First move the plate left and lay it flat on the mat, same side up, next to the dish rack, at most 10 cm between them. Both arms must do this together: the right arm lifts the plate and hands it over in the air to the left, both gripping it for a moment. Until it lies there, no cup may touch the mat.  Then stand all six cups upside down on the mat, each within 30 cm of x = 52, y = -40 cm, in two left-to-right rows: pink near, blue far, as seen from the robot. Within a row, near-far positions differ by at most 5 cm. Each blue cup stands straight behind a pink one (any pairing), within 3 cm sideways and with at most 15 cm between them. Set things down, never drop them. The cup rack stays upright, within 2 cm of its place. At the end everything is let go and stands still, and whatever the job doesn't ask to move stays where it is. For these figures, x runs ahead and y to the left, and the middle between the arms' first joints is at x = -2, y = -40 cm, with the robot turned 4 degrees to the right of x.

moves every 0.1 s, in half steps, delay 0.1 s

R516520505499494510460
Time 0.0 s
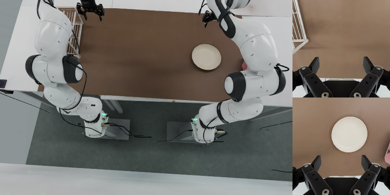C573 R603711427504600494599496487087e608654313 L422712443497600491600502493087e406656332

R533538509498488518460
R549558514497482528460
R558572519497480536463
R552564519497482534479
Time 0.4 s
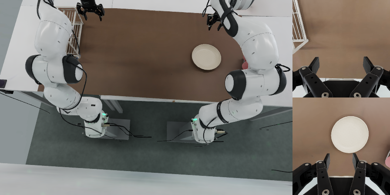C573 R608716428497600491600503493049e609654314 L422712443497600491600502493087e406656332

R552564519497482534487
R548562522499480536500
R540554520501482532500
R544556522501480534500
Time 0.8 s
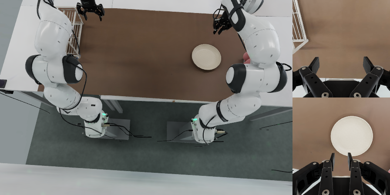C573 R616727429482597487598519502032e611655320 L422712443497600491600502493087e406656332

R548558524499480536500
R542550524499482532500
R549552526497482534500
R551552525497480536500
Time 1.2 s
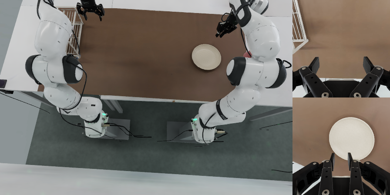C573 R624737431469594484594533511032e614658328 L422712443497600491600502493087e406656332

R544544524497480532500
R551548525497480534500
R551550527497478536500
R545542526497480534500
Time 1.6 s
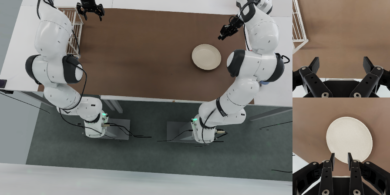C573 R631746432457587478586547519032e619663338 L422712443497600491600502493087e406656332

R551548529497480534500
R555552531497480536500
R549544530499482534500
R547552528499482534500
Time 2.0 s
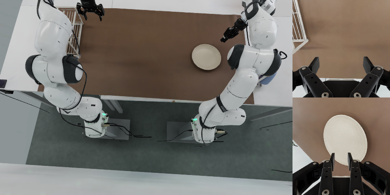C573 R639754434447579471576560525032e626672350 L422712443497600491600502493087e406656332

R545558528499482534500
R541560526499482534500
R528540526500486526500
R516538521502492520500
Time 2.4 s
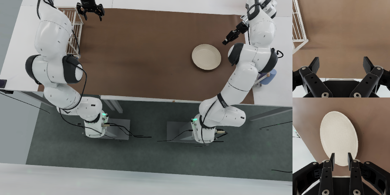C573 R645764435439571464564571529032e634685360 L422712443497600491600502493087e406656332

R504530518503494514500
R497524512503496512500
R495518509505498512500
R497516506505498510500
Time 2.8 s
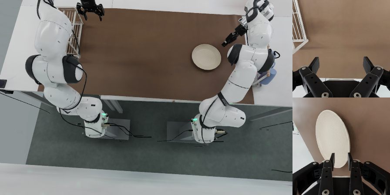C573 R647772436437568461560574531032e637693364 L422712443497600491600502493087e406656332

R499514506505500510500
R499514508505500510500
R499516508505500510500
R499516510505500510500
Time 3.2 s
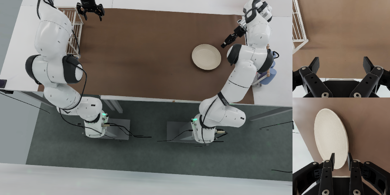C573 R647775436437566460559575531032e637694365 L422712443497600491600502493087e406656332

R499516510505500508500
R499510512507502507500
R501506514507502505500
R501500514507502505500
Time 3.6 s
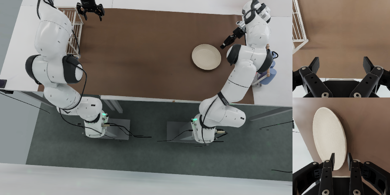C573 R646777435436565459558576531032e638696366 L422712443497600491600502493087e406656332

R501498512507502505500
R501498512507502505500
R501498512507502505500
R501498512507502505500
R501498508504502504500
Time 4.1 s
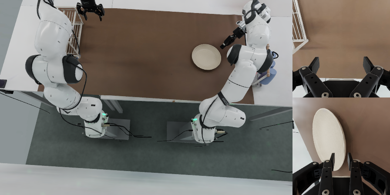C573 R646777436436565460557576532032e638696365 L422712443497600491600502493087e406656332

R501498506
hold
hold
hold
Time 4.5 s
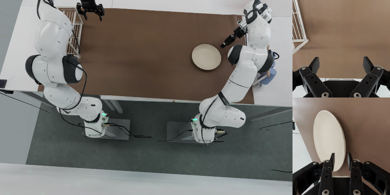C573 R647777437434565462556576533032e639696365 L422712443497600491600502493087e406656332

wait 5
R485512491
R474522484
R470526483
R466524477
R467518473
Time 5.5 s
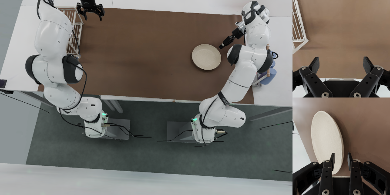C573 R645780437435565462556576533032e638696366 L422712443497600491600502493087e406656332

R469510473
R473504472
R478498474
R478496476
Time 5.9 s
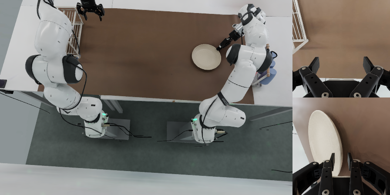C573 R642784436435565461556576532032e637695365 L422712443497600491600502493087e406656332

R478498476
R478500476
R478502476
R480498480
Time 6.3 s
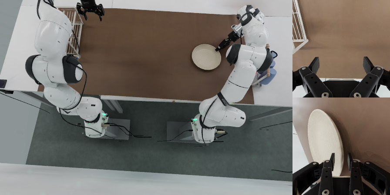C573 R640785434435565461556576532032e636693365 L422712443497600491600502493087e406656332

R484494481
R488492483
R490492483
R491492485
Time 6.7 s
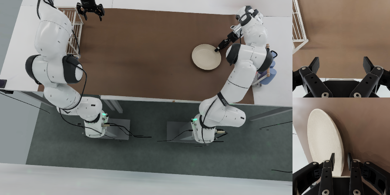C573 R639786434435565461556576532032e635692365 L422712443497600491600502493087e406656332

R491492485
R491492485
R491494487
R495500488
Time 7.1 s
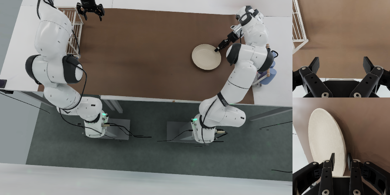C573 R638785433435565462556576533032e635690364 L422712443497600491600502493087e406656332

R497504494
R502504496
hold
hold
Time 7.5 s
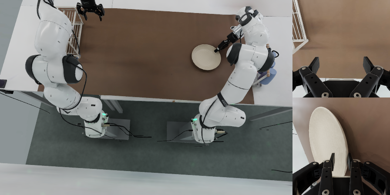C573 R637785432434565462556576533032e634689363 L422712443497600491600502493087e406656332

R504500504
R504500504
R504500504
R504500504
R504500504
R504500504
R502502502
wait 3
R500502500498500502468 L510508495502498496460
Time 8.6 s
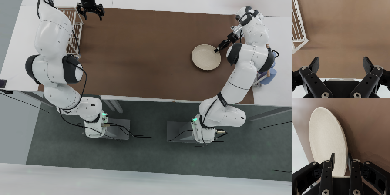C573 R638785432435565462557576533032e634689363 L422712443497600491600502493087e406656332

R500502500498500502468 L521516490503494492460
R500502500498500502470 L539528484505490484460
R500498500498500502486 L552536475506486477472
R498496500498500502491 L557540465508482475488
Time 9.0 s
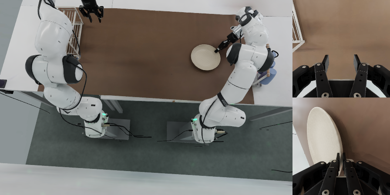C573 R638786432435565462556576533009e634690363 L425714444501600491600498494050e406656331

R498492500500500502491 L558540456510480473495
R488464499500500500491 L556538453510480473500
R478436498 L556538451510480475500
R476436498 L540528458508482481500
